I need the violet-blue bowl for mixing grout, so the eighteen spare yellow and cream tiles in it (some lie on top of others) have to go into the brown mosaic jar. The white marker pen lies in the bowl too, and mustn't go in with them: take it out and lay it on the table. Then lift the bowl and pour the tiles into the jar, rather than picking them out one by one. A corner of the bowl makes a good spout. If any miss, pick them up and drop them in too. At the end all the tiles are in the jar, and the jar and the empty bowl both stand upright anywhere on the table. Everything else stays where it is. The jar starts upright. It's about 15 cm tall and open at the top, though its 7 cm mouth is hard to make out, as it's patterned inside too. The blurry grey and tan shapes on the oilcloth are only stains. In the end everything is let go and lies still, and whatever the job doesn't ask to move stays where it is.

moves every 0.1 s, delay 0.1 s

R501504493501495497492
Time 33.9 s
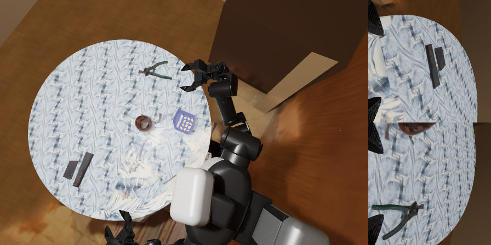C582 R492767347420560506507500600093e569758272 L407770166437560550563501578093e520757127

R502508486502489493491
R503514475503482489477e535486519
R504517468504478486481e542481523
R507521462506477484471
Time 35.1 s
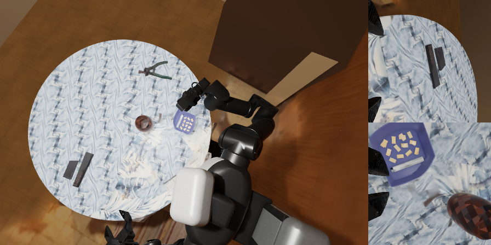C582 R496789307468593483425485564024e596738291 L407770166437560550563501578093e520757127

R506525467512478493500
R504519475509483495500
R503514482506487497500
R500506492503494499500
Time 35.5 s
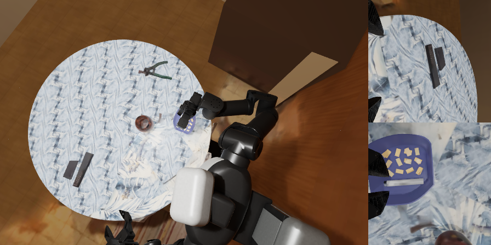C582 R498797298478597490410484541023e596733298 L407770166437560550563501578093e520757127

R500502496
Re499496504
Re500496504
hold
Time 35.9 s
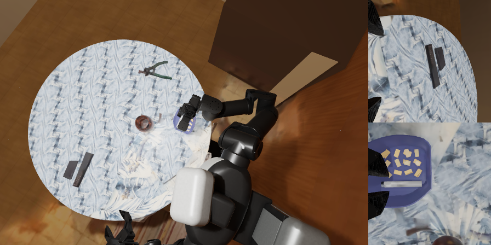C582 R497797297479597491410484540023e596732299 L407770166437560550563501578093e520757127

hold
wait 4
R498513500
R495525499
R494532499
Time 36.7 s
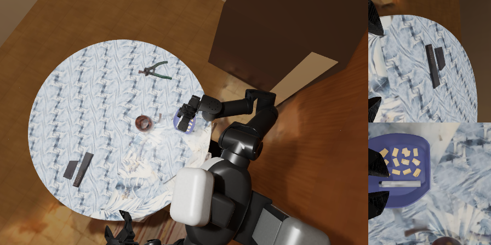C582 R497802297479597490410484540023e595733299 L407770166437560550563501578093e520757127

R493533498
R494529498
R495523498
R496517499
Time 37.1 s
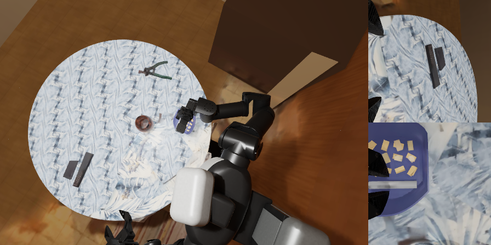C582 R494814296479597490410484540023e592737298 L407770166437560550563501578093e520757127

R497514499
R498507500500499500487
R498502501500499500487
R499500502500500500490
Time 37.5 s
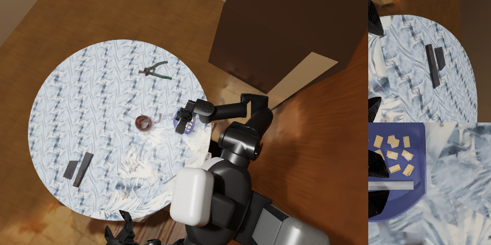C582 R493817295479597490409485539014e591738297 L407770166437560550563501578093e520757127

hold
hold
hold
R500500501500500500504
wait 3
R500487501
R500474500
R497457501
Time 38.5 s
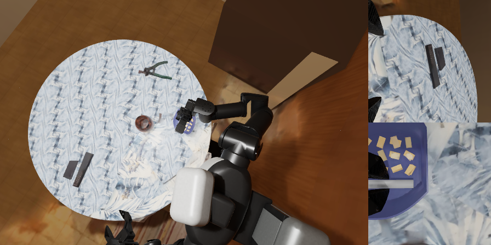C582 R494812296480597490409485539014e591737299 L407770166437560550563501578093e520757127

R497448502
R489462527
R482481549
R480497563
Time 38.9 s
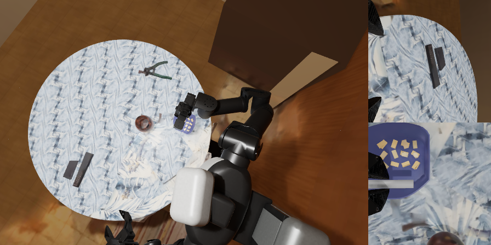C582 R491799305480597489409485538014e588734304 L407770166437560550563501578093e520757127

R480503562
R485522546
R490537531
R497543512
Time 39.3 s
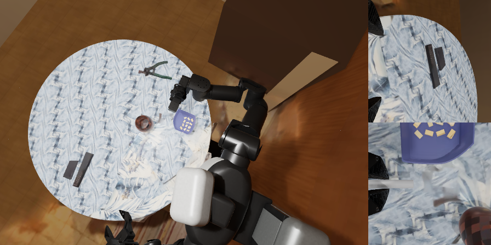C582 R485807324479597490409484539014e581733309 L407770166437560550563501578093e520757127

R498538507
R498526502
R500518499
R499508498500500500515
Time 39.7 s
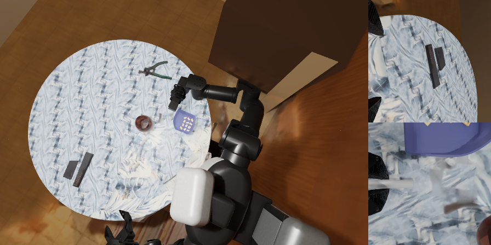C582 R484818327479597490409485539014e578736308 L407770166437560550563501578093e520757127

R499503498500500500515
R498500499500500500512
R499501499500500500505
hold
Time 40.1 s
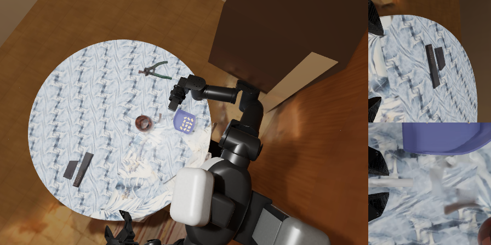C582 R484819326479597490409485540027e578736308 L407770166437560550563501578093e520757127

R500501498
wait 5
R500487500
R500475500
R499459502501500501506
R500450501501500501506
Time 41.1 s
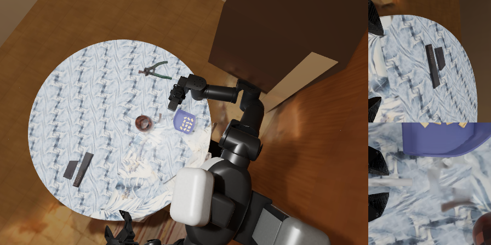C582 R484810326480597490409485540029e580734308 L407770166437560550563501578093e520757127

R513456487496498502506
R527466473492497504500
R540480464491497503500
R543488460490497503500
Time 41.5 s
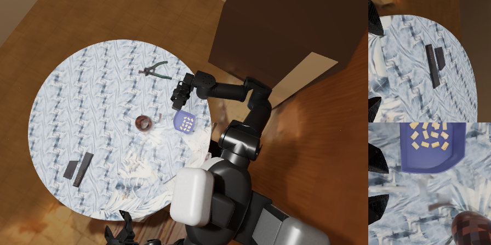C582 R493795316476595481409484538034e591730305 L407770166437560550563501578093e520757127

R545495458490498502500
R546499460490498502500
R543504461490498502500
R540507465490498502500
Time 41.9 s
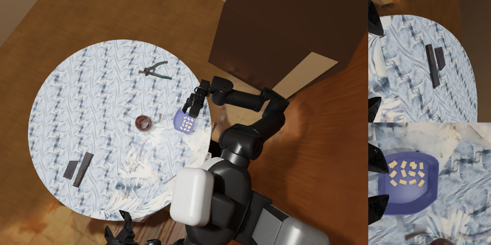C582 R510795298473590465408486536034e606728292 L407770166437560550563501578093e520757127

R528507474492498501500
R520508485494500500500
R509504494497500501500
R504502499
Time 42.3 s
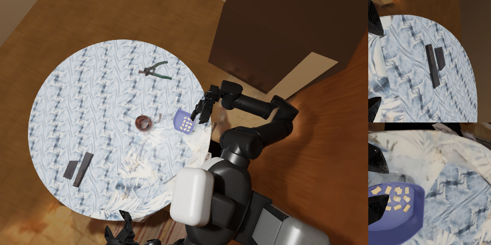C582 R519797290473586457407488535034e612726284 L407770166437560550563501578093e520757127

hold
hold
hold
R497508497
R494517492
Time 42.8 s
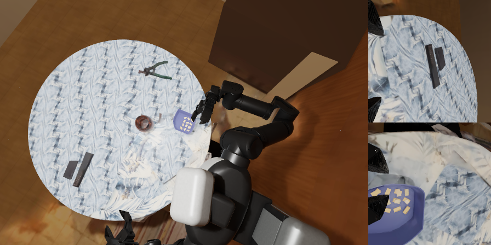C582 R518798290472586457407487535034e612727283 L407770166437560550563501578093e520757127

R493523487
R492524486
R492522487
R493520488
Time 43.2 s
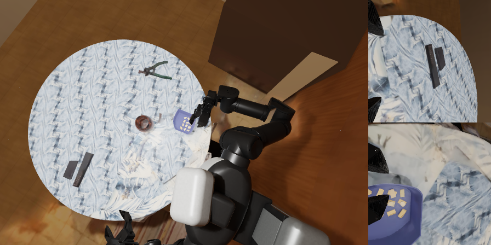C582 R515807285472586457407487535034e610729283 L407770166437560550563501578093e520757127

R494517491
R495515492
R497509496500501500466
R499503498500501500466
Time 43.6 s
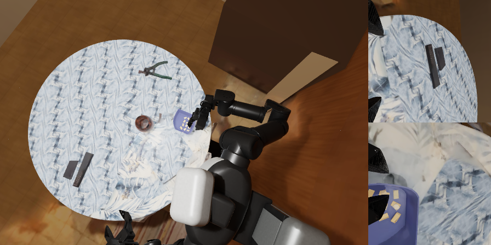C582 R513813282472586457407487535026e608732283 L407770166437560550563501578093e520757127

R500500500500500500475
R500500500500500500494
hold
hold
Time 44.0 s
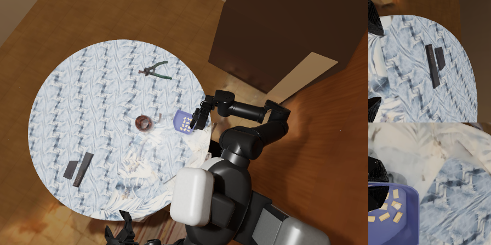C582 R513813282472586457408487536005e609732282 L407770166437560550563501578093e520757127

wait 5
R499486499
R499472499
R494455498499500500497
R491446497497500499497
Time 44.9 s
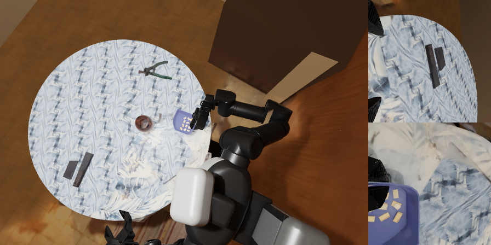C582 R513803281473586456407490536005e609731283 L407770166437560550563501578093e520757127

R483443493494499499497
R478444492491499499497
R471446490489499498497
R468449489488499497497e467499545
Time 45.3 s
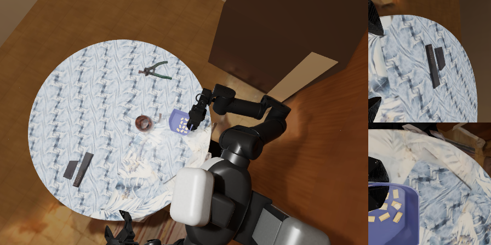C582 R506781277477580444407499538005e603731291 L407770166437560550563501578093e520757127

R463452485485499497497e461494550
R463456484485499496497
R458460484483499496497
R455462482481499496497e444500532
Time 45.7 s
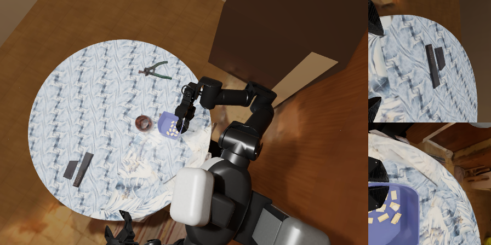C582 R491763270482565426408515536005e585732306 L407770166437560550563501578093e520757127

R452467482479499494497e441501525
R451471484479499493497
R450477483478499494497
R451482483477500494497
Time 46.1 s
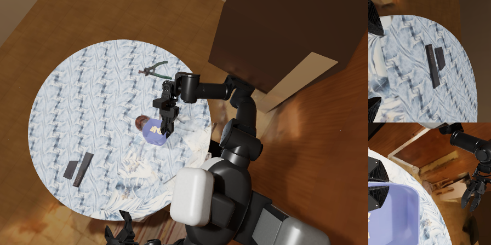C582 R472752263487540409410533527005e563735312 L407770166437560550563501578093e520757127

R464489487482500495497e460507495
R475494491488500496497e474500500
R487498498495500498497
R496499499
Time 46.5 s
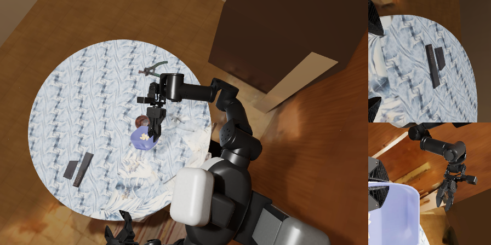C582 R461749259489523403412544520005e550739310 L407770166437560550563501578093e520757127

hold
hold
hold
hold
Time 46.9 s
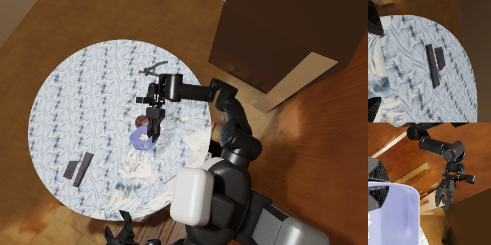C582 R461749259489523403412543520005e550739310 L407770166437560550563501578092e520757127

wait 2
R496498502495503497497
R492498505491506494497
R486498511485510493497
R483495516480512494497
R483497520478514496497e506512487
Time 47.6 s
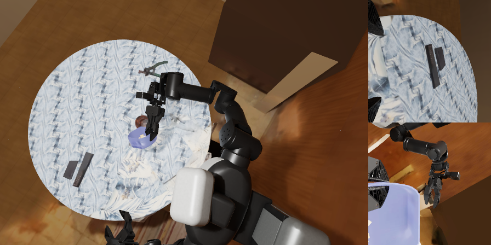C582 R456746262479503402418554520005e550742306 L407770166437560550563501578092e520757127

R485497521478514497497e508512486
R489500521480513497497
R491500520481512498497
R495501517485509499497
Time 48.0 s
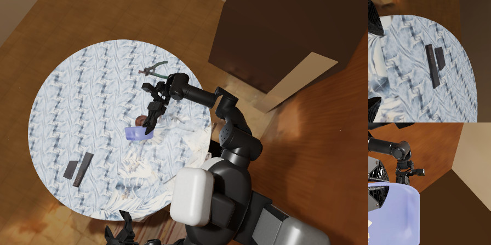C582 R451745271461476411423562516005e552747300 L407770166437560550563501578092e520757127

R497502512490506500497
R498501510492505500497
R498500509492505500497
R498501509492505500497
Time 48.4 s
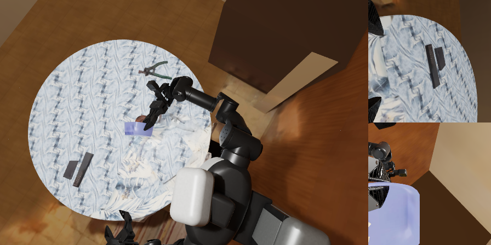C582 R450745275455464418424564514005e553750296 L407770166437560550563501578092e520757127

R499501510492505501497
R500501510492506501497
R500501510491506501497
R500502511490506501497
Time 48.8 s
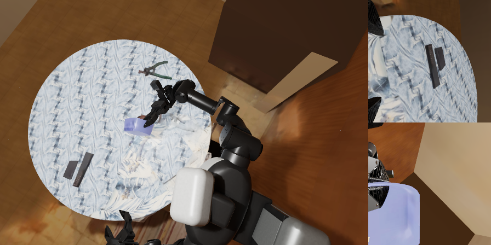C582 R450745279450454427424564512005e554753292 L407770166437560550563501578092e520757127

R501502513489506501497e504505491
R502502514489507502497e505505490
R502504513489507502497
R503504511489506501497
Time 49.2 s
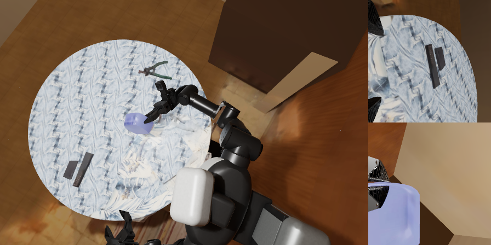C582 R450745284445442440423563509005e555755287 L407770166437560550563501578092e520757127

R503503511490506502497
R502502507495504501497
R501502502
hold
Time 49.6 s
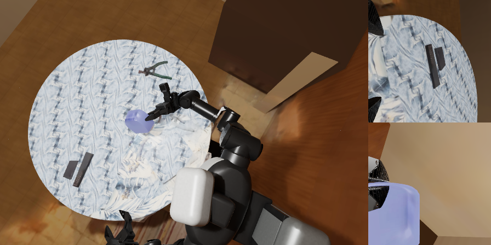C582 R451746287443436448422562508005e555756284 L407770166437560550563501578092e520757127

hold
hold
hold
hold
